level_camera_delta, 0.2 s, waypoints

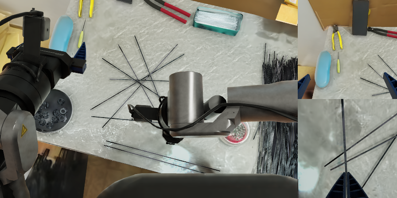R 74 798 144, -2 100 6, 10 -5 99, 2. L -201 597 298, 15 54 83, 98 1 -18, 101. Camera 860, 1 96 26, 100 -1 0

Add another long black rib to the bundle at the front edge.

R516507436496513502498
